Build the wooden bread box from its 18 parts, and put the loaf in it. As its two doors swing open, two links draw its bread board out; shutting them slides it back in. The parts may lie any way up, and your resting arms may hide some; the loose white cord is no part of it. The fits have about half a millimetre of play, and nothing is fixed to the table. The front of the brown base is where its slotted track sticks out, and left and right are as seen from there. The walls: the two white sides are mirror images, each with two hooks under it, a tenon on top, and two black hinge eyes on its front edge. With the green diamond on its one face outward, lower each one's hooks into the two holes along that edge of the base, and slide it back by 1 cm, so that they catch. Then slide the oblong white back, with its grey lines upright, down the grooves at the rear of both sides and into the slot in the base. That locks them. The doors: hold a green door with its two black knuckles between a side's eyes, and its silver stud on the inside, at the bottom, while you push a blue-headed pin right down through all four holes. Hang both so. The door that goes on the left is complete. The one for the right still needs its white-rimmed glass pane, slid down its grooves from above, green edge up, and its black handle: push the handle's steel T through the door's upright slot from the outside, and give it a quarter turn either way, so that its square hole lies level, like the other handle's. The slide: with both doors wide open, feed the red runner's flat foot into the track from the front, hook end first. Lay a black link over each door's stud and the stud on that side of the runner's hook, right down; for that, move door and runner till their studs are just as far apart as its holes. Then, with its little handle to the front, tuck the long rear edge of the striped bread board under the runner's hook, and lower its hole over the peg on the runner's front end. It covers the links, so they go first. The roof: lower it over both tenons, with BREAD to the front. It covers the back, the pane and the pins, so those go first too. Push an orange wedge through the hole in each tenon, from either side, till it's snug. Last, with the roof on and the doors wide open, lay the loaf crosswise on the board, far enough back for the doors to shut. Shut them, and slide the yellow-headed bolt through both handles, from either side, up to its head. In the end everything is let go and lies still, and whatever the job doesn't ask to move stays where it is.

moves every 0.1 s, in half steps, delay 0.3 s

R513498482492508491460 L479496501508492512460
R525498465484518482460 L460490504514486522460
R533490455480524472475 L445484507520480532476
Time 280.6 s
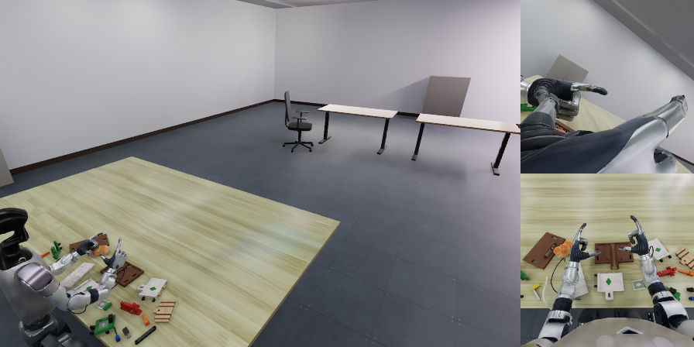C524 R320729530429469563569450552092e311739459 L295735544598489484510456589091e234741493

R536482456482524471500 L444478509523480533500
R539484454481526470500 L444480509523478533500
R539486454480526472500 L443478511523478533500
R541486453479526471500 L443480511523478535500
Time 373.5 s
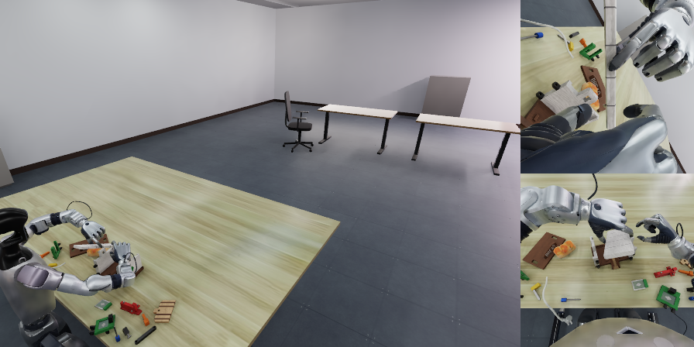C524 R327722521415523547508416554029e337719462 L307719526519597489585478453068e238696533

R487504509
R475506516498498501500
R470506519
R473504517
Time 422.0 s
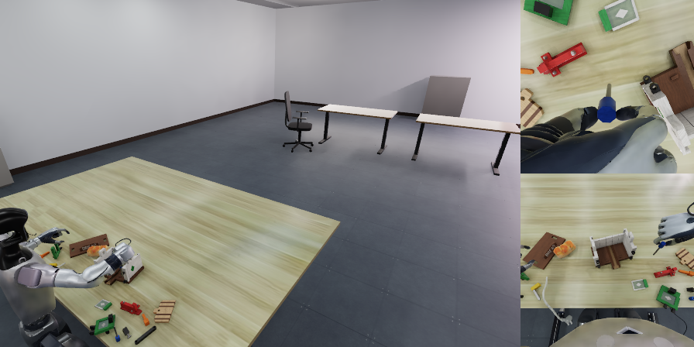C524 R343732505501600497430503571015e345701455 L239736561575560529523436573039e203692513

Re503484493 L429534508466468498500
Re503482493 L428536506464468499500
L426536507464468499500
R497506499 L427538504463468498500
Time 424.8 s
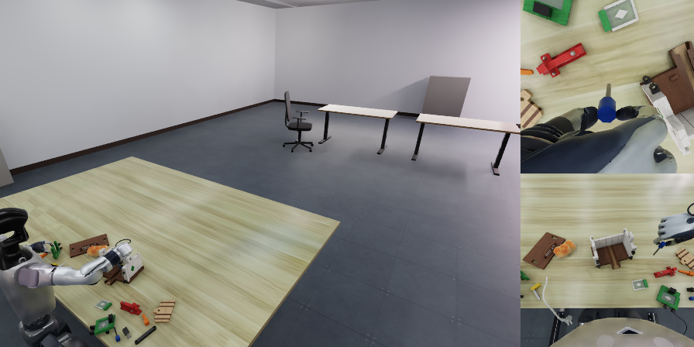C524 R344732505500600497430502572015e346695453 L207764569566569529464495593039e204707512

hold
hold
hold
L507514500
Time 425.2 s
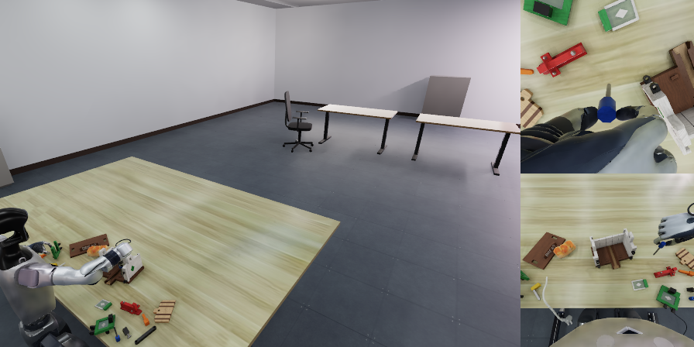C524 R344732505500600497430502572015e346694453 L205764568564571529464496593039e204707511

L512524504
L512526507498502501500
L507520507
L506516506
L508516505
L505510504
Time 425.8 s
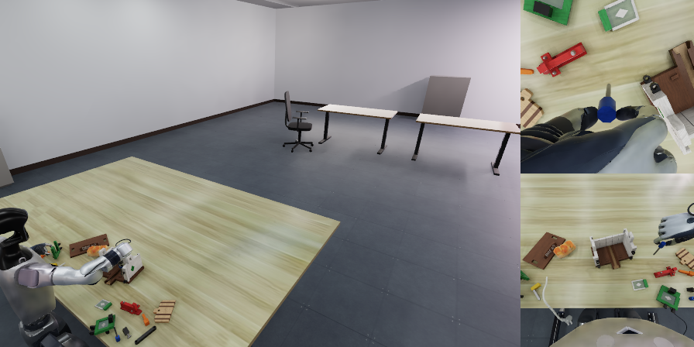C524 R344732505500600497430502572015e346694453 L207768568565571528464497593039e205710512

L506510506
L506512506
L509514506
L503506505
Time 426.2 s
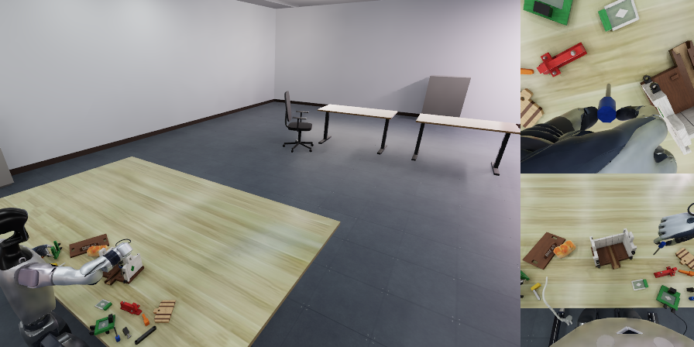C524 R344732505500600497430502572015e346694453 L208770568565571527464497593039e206713512

L503500505
L502498503
L504498502
L504498502
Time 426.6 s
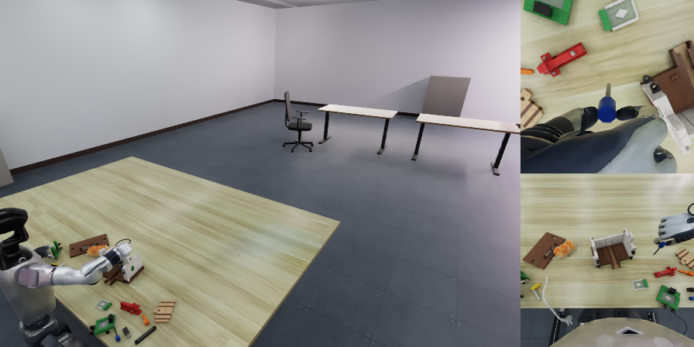C524 R344732505500600497430502572015e346694453 L208772569564571528464497593039e208715512

L504498502
hold
hold
L501500502502500499460
L501500502500500500460
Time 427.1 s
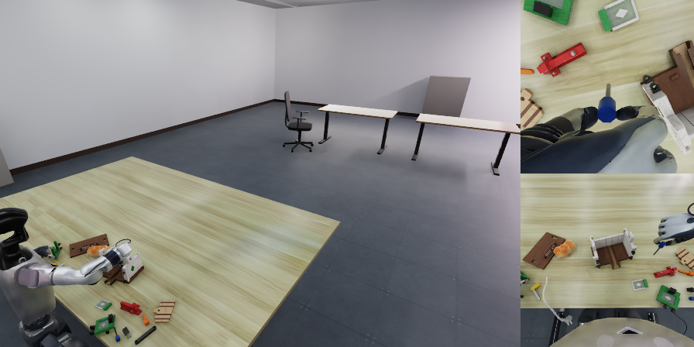C524 R344732505500600497430502572015e346694453 L209772569565571527464496593039e208715512

L498500501500500500480
L500500500500500500480
L500500500500500500480
hold
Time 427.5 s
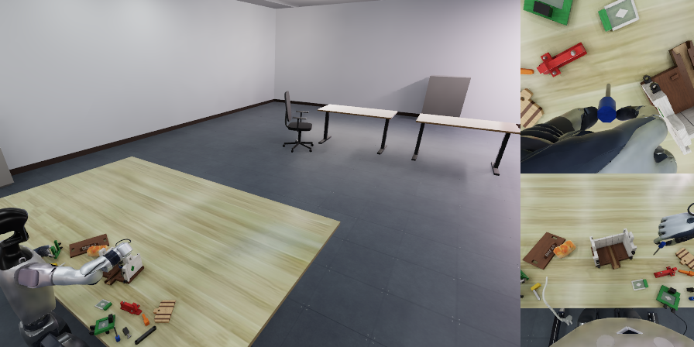C524 R344732505500600497430502572015e346694453 L209772569565571528464496593023e208715512

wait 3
L501474497
L501450497
L509434480
L520438461
L541436438490504495490
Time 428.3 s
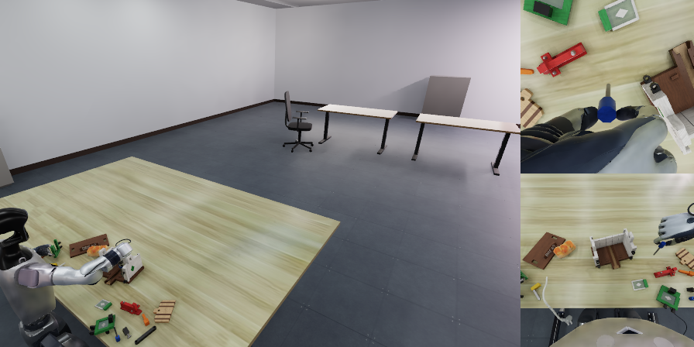C524 R344732505500600497430502572015e346694453 L208769570564572528465495593023e207712512

L564438421483508492490
L577460420477512491490
L579482426473512491490
L577496434473514491490
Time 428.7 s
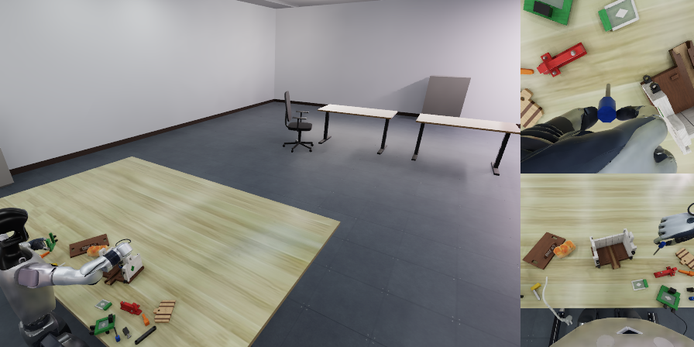C524 R344732505500600497430502572014e346694453 L211753563564572527465496594023e203692511

L552494455481510496490
L555496456482514495490
L560496452481516496490
L574492445478520495490
